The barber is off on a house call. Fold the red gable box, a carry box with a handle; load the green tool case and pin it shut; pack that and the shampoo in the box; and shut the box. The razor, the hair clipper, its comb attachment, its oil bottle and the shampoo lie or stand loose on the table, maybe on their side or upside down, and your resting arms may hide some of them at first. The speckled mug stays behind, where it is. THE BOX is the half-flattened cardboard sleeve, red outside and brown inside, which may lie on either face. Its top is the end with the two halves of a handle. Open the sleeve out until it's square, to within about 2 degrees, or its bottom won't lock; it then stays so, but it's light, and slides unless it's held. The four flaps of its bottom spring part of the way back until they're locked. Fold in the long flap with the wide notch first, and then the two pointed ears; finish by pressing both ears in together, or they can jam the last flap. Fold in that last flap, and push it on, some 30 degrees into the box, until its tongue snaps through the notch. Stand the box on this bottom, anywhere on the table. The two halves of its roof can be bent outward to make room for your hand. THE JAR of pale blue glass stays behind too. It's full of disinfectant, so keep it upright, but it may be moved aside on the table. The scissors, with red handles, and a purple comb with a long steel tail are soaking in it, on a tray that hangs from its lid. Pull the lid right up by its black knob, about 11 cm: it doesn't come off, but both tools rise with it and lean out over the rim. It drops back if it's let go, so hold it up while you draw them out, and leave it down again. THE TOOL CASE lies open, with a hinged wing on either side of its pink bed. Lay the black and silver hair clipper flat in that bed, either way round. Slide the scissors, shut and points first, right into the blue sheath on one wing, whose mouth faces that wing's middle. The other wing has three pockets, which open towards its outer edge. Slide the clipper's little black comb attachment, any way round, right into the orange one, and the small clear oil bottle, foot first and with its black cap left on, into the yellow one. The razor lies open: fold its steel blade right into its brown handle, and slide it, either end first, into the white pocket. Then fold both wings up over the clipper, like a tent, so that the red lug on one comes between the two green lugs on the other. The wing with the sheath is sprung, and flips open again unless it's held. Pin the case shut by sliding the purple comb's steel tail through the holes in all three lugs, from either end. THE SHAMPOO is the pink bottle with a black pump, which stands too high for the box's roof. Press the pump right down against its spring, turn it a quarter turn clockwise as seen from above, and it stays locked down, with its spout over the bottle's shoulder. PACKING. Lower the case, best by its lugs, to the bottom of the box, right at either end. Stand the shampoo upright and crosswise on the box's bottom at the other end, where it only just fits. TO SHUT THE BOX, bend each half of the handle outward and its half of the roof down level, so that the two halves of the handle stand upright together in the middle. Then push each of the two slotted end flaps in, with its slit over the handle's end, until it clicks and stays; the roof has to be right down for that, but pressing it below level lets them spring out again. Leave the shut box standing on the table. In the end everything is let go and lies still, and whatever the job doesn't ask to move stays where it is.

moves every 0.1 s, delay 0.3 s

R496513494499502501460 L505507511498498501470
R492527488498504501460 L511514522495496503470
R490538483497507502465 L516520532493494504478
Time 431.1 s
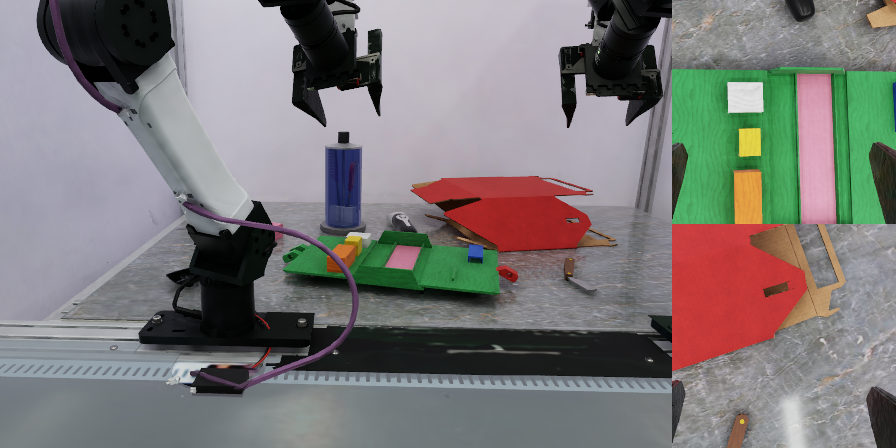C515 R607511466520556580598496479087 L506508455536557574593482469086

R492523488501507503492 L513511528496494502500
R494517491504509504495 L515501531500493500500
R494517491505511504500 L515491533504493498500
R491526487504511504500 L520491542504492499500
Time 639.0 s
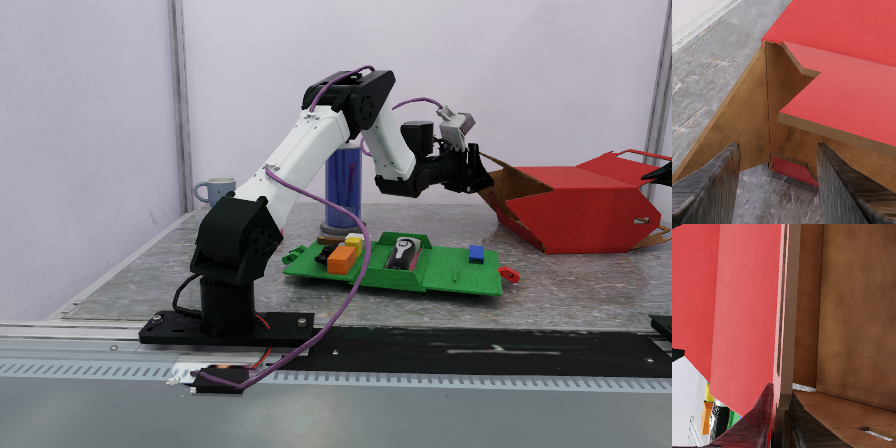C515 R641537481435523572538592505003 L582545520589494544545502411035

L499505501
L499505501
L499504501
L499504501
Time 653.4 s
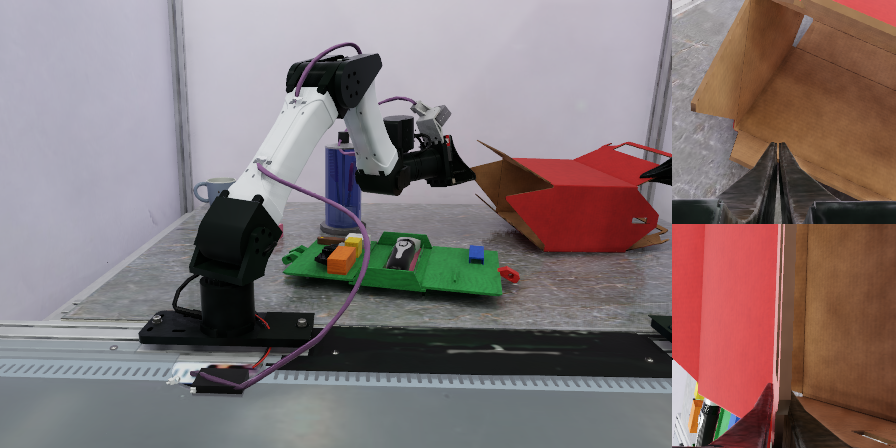C515 R641536482434522572541591510002 L572541512589491544542478412000

R501502497495502504499 L475539501464497493500
R501502496495502504499 L476540501463497494500
R501502496495502504499 L476541501463497494500
R501502496495502504499 L477542502469497497500
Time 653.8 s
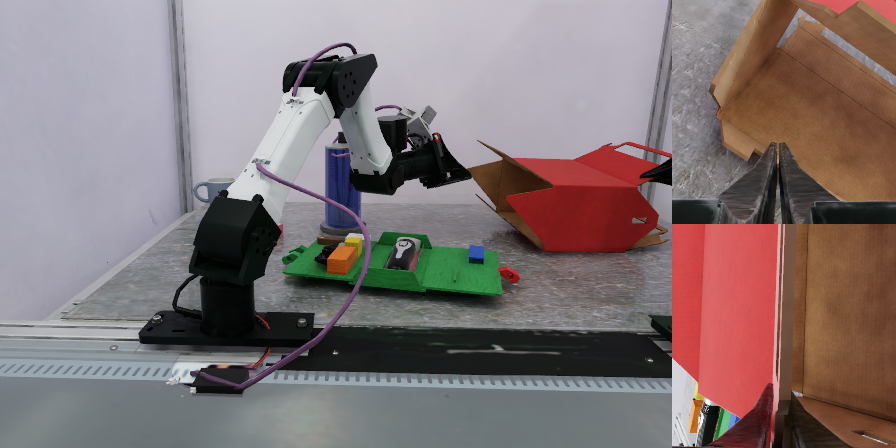C515 R641536482434522572541591510002 L569541513588491546538455419000

R501503496495502504499 L479542502475496500500
R501503496495502504499 L480542503481496503500
R501502496495502504499 L481543503484496505500
R501502496495502504499 L481543503485496506500
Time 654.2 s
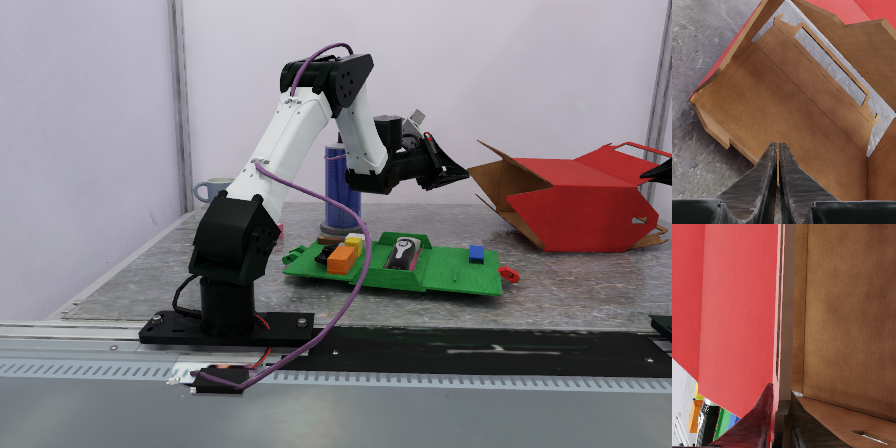C515 R641536482434522572541591510002 L568540512588492546532438428000

R501502497495502504499 L481543504486495506500
R501502497495502504499 L482541503487496506500
R501502497495502504499 L487532502490497505500
R501502496495502504499 L495521501494498503500
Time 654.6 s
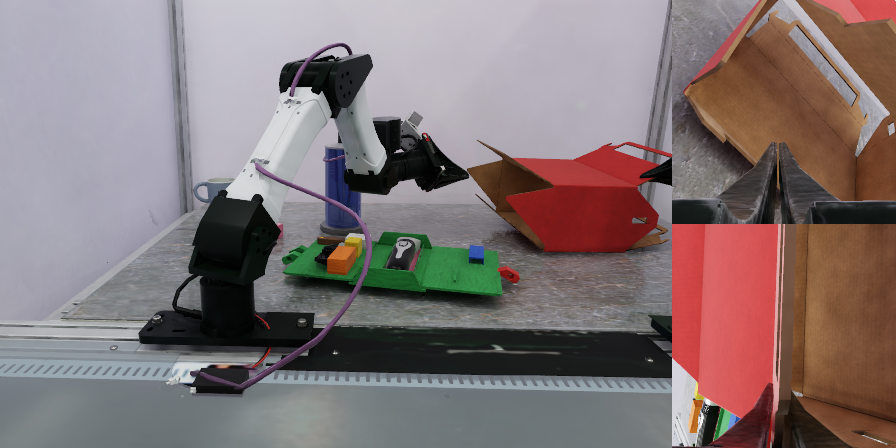C515 R641536482434522572541591510002 L567543512588495547532434432000

R501502496495502504499 L500514499497499502500
R501502496495502504499 L502509499
R501502497495502504499 L501508500
R501502497495502504499 L500507501
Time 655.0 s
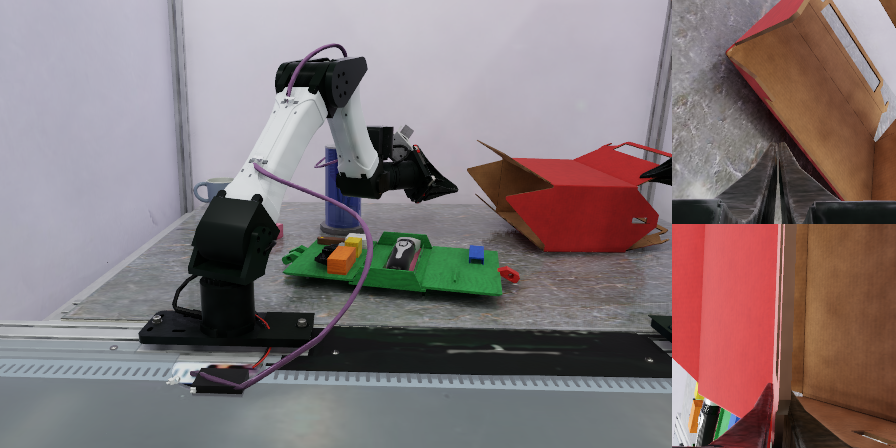C515 R641536482434522572541591510002 L563549513587502549536430438000

R501502496495502504499 L500506501
R501502496495502504499 L500505500
R501502496495502504499
R501502497495502504499
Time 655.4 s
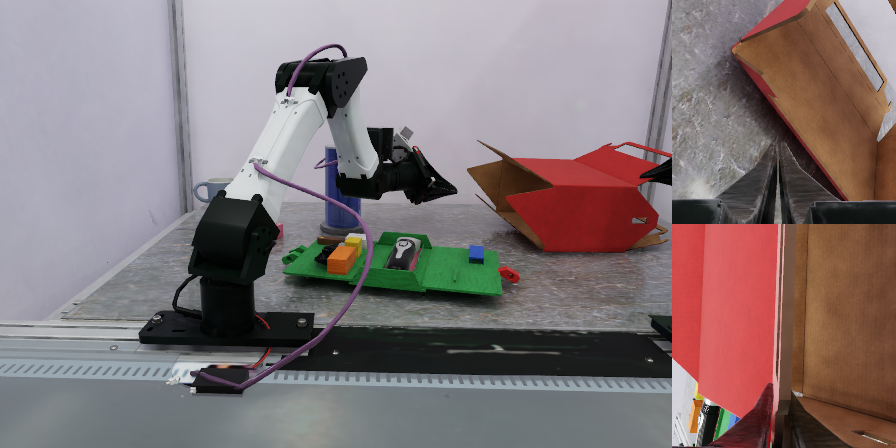C515 R641536482434522572541591510002 L563550513587503550537430439000

R501502497495502504499 L501498500
R501502497496502504499 L501498500
R501503496495502504499 L501498500
R501502496495502504499 L501498500
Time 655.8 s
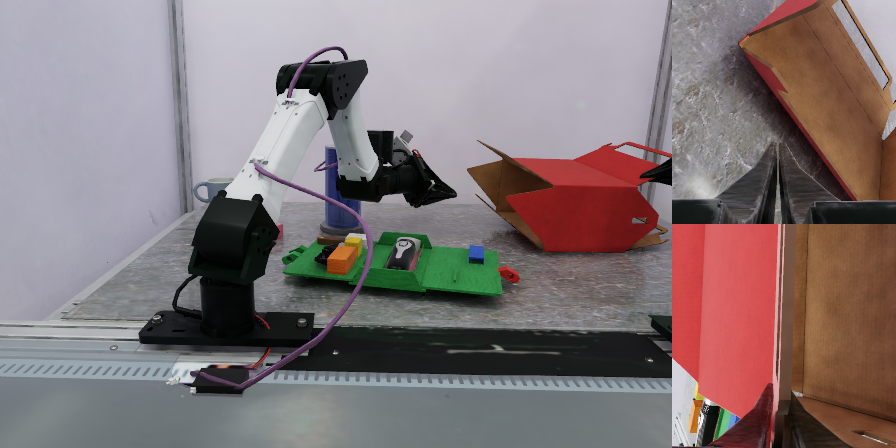C515 R641536482434522572541591510002 L562551513587504550538430440000

R501503497495502503499 L500498500
R501502497496502503499 L501498500
R501502497496502503499 L501498500
R501502497496501503499 L500498500
R501501498 L500498500
L501498500
hold
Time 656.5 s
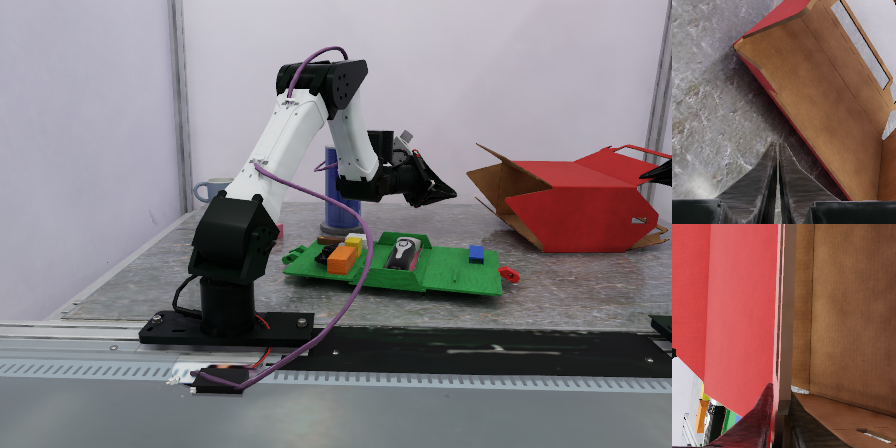C515 R640537481434522572539592507002 L562551513587504550538430440000

R502499501
R502500501
R501500501
R500500501
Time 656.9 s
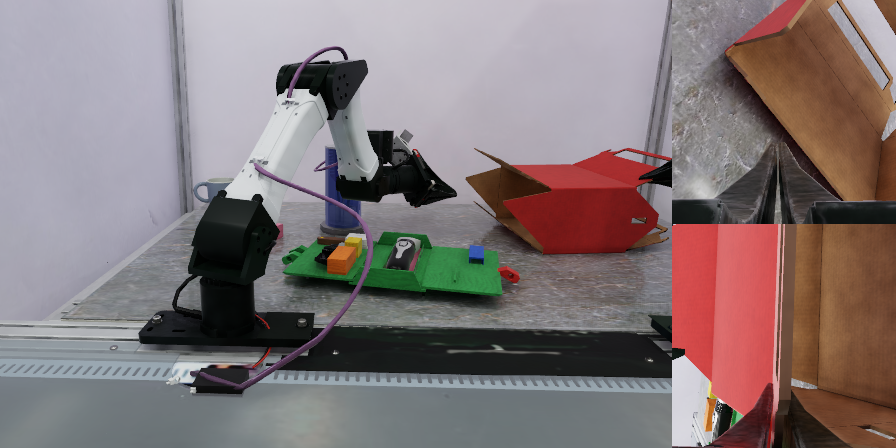C515 R640537481434522571537593505002 L562551513587503550538430440000

R500500501501500499515
R500500501501500499515
R501499501501500499513
R499493500503499501500
R499490500504498501500
R498490500504498501500
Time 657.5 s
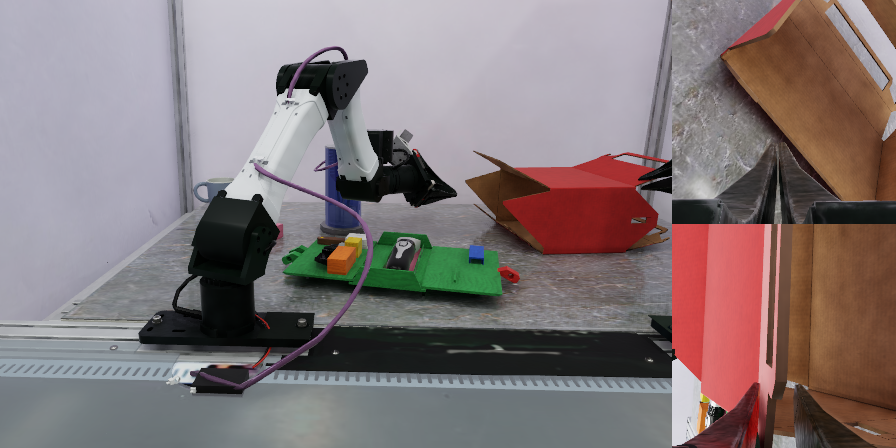C515 R640540481436526572539592502016 L562551513587503550538430439000

R498490500504498501500
R499490486504503501500
R500490471504507501500
R500490471503508500500
R501482477501507495500
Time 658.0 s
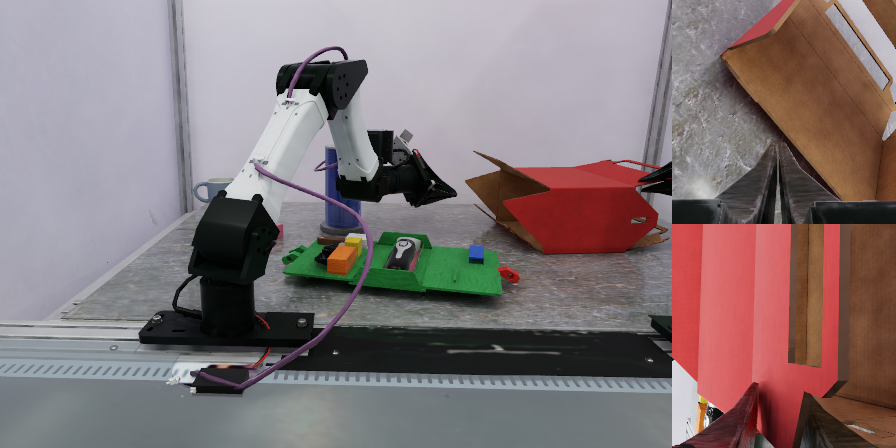C515 R640540481436525572539592502016 L562551513587503550538430439000

R499476486499505491500
R494472490495502488500 L500501489493502500500
R490470491492500486500 L500503479486504500500
R482474503490499485500 L500505469479506500500
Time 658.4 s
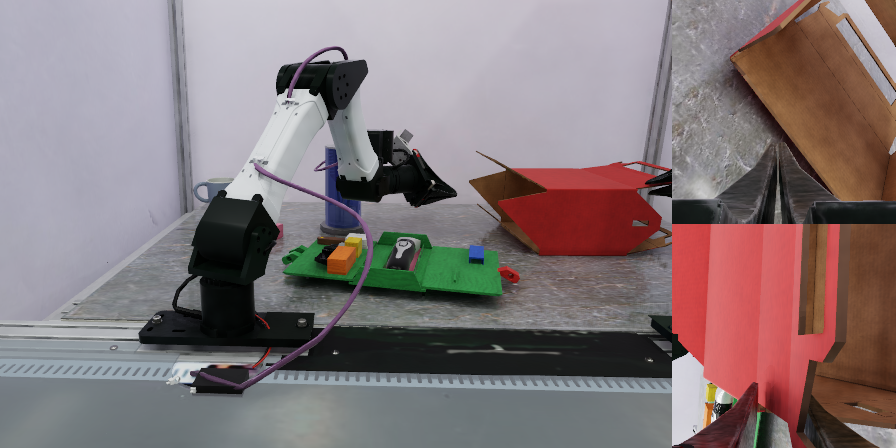C515 R639538472440525576538592500017 L562551513587503550538430439000

R474477514489499484500 L500502463475507499500
R467486523489500485500 L502491462475507498500
R468493529490504487500 L503484463476507497500
R482495525493506491500 L503483472482506498500
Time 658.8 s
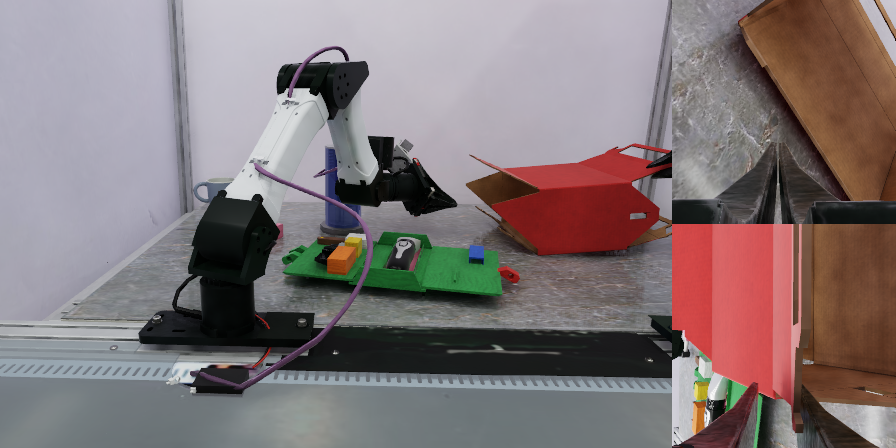C515 R634530472444538573551586494017 L562558507587513547538423450000

R486495529495508491484 L503488471481506499500
R487492535497509490484 L504493468478506500500
R490490534500508491491 L502494471481505500500
R484493537500507492500 L506494468479506500500
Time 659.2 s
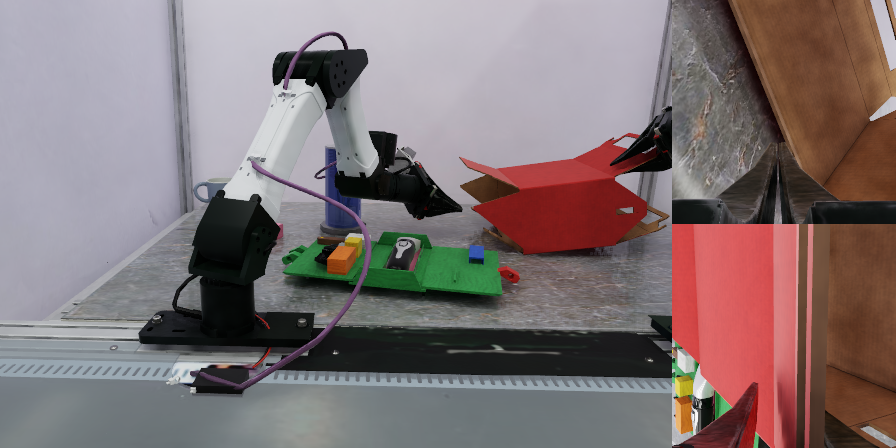C515 R623532477446551567558580486010 L563557500590519540535415461000

R484496539498508492500 L508494467478506500500
R489496535498508493500 L506493472482505500500
R482496536497508493499 L510495466479506501500
R478499535495509494499 L516497460477507502500
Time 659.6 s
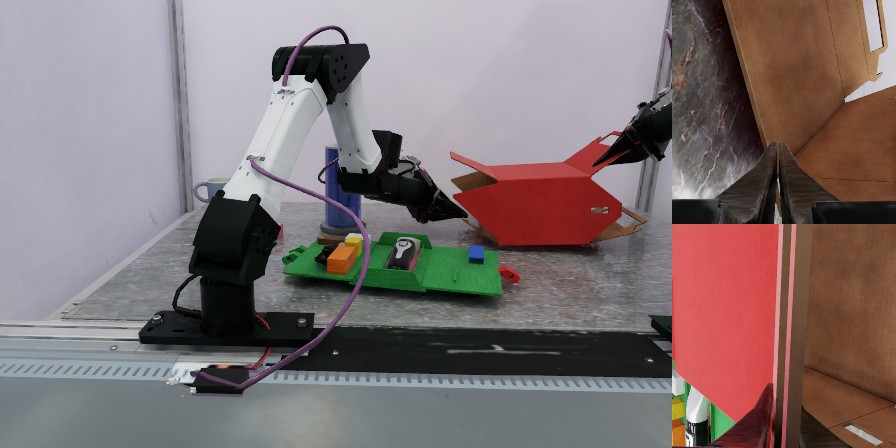C515 R618531483451556567564575484002 L564559494590526534536411473000

R479499531495508496499 L518492462481508501500
R472499532494507497499 L525490456480510500500
R466501529493507498499 L531486452480512499500
R466501524493506500499 L532483454483512498500
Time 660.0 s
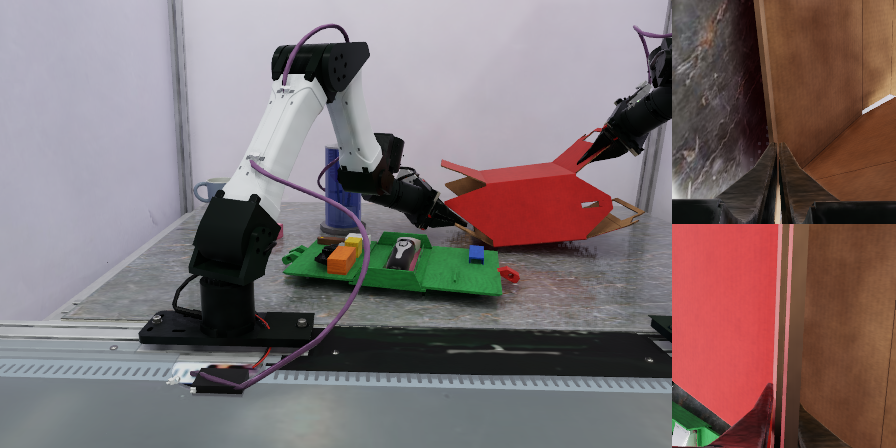C515 R615532493459561568571568481003 L563564491588536531540409489000

R468508513493504503499 L529478462488511496500
R482515504493504503499 L521473475494509495500
R495521502494506502499 L511470490497505494500
R497527501494506502499 L509469494498505494500
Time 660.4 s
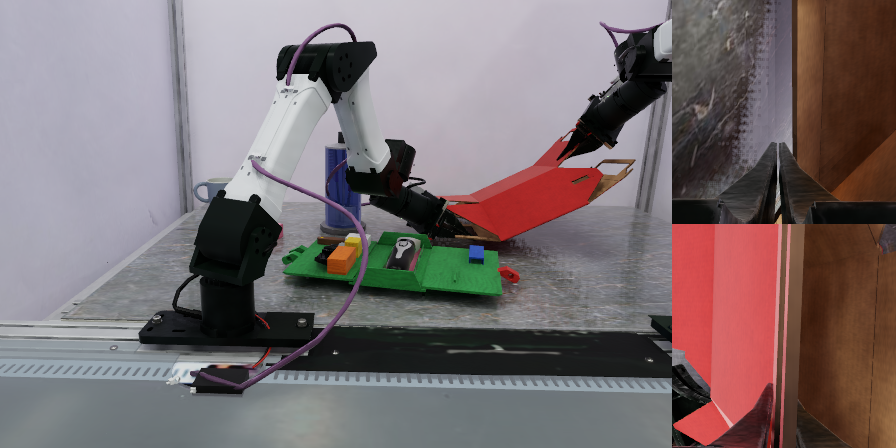C515 R608531502465564568574564478002 L567569481587545521545411503000

R497531499493505501499 L509469494498505494500
R497533496491505501499 L509469494499505494500
R498532494490505500499 L509469495500504494500
R497530493489504501499 L508471497502504494500
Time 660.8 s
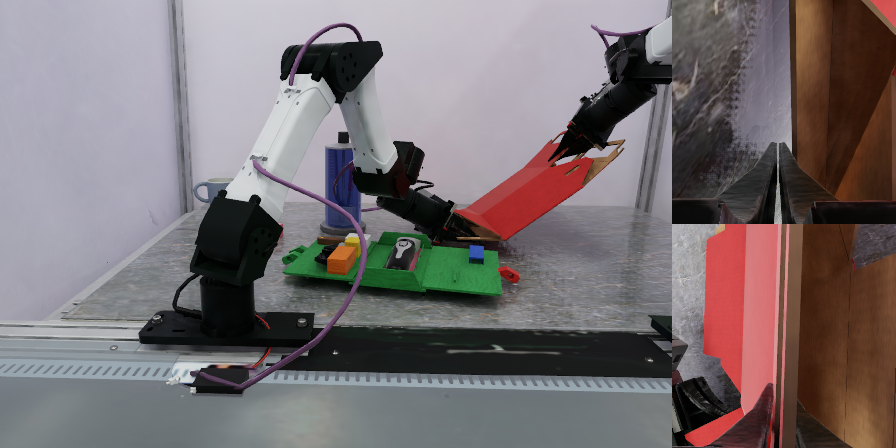C515 R607533503465563569573564479003 L568570478587546517546411506000

R496530491489504501499 L508476500503503495500
R496529490489503501499 L507484502504502496500
R496532488488503501499 L507485503505502496500
R495535486486503501499 L506486503505501496500
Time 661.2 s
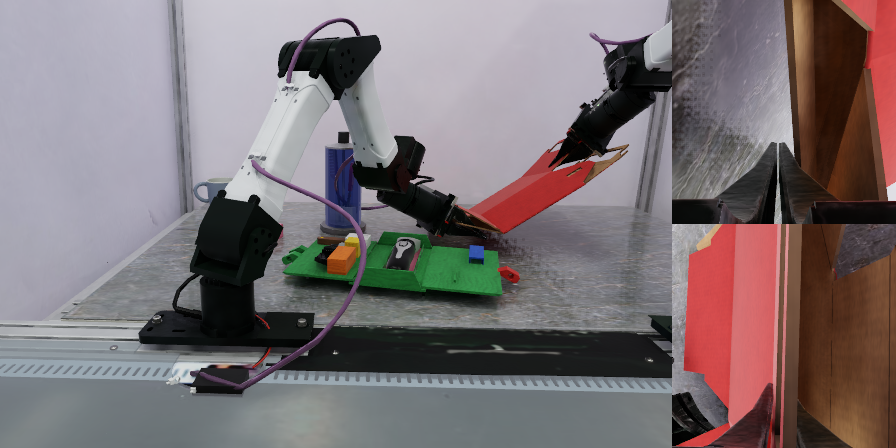C515 R607535504466564569574564477002 L569566476588545514544411509000

R495535486486503501499 L506487503505502496500
R494534486486503501499 L505488503505502496500
R493533486486503501499 L505488503506502496500
R493533485486502501499 L505488503506502496500
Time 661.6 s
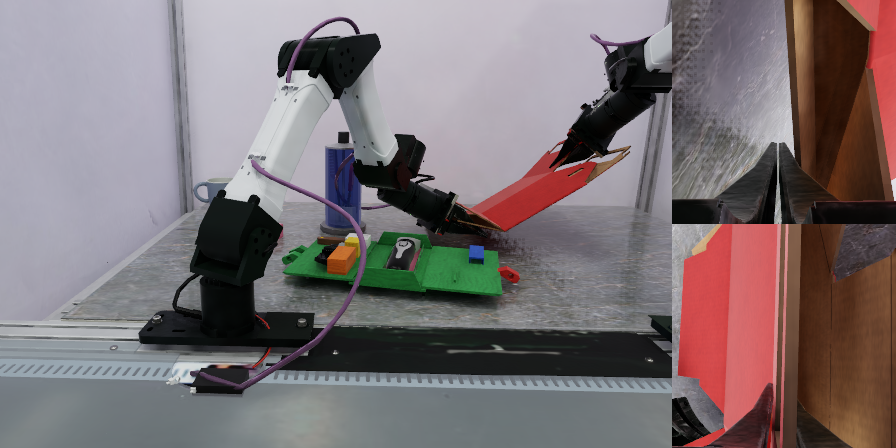C515 R608535504467564570574563477002 L569565476588545513544411510000

R492533485486502501499 L505488502506502496500
R492533485486502501499 L505489502506502497500
R492533485486502501499 L505489503506502497500
R492533485486502501499 L505489502506502497500
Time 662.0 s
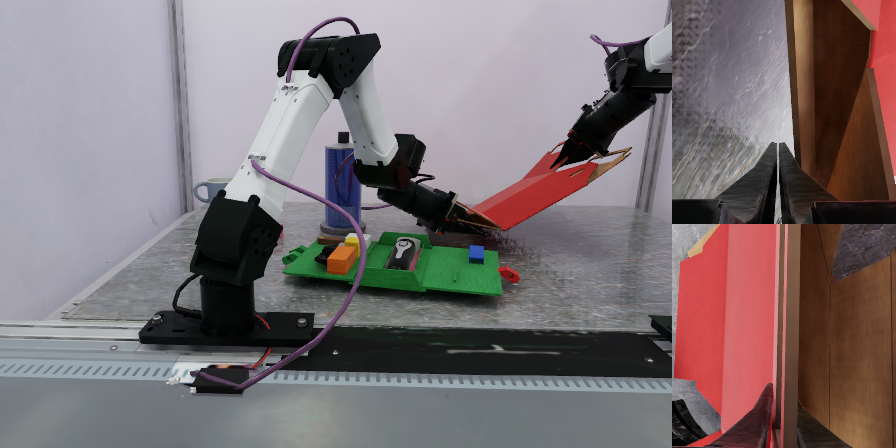C515 R609536504468564570574563476003 L569565476588545513544411511000

R492532485486502501499 L505489503506502497500
R492533485486502501499 L505489503506502497500
R492532485486502501499 L505489502506502497500
R495529487488502501499 L502490502505501497500
R499525488489502501499 L499491501503501498500
R502522490490501501499 L496492500501501499500
R505518492492501501499 L493493499500500500500
R506514494493501501499 L490493499
R506508496495500501499 L486499500
R505501499498499501499 L482506500499498504500
R505495503501499501499 L478513500498497505500
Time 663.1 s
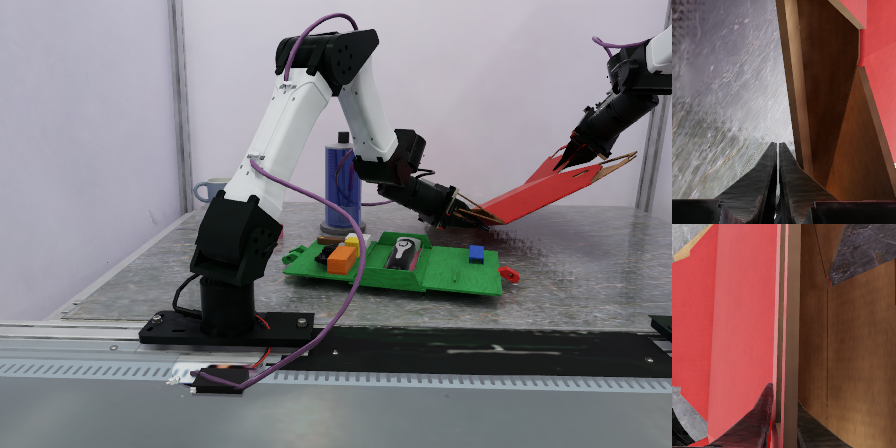C515 R611538504469566568574562474002 L570559476590542511541409509000

R505489507503499501499 L475518500496496506500
R506485510505498501499 L472522499495496507500
R512484511506498500499 L473530498493496509500
R518484512506498500499 L475537497492495510500
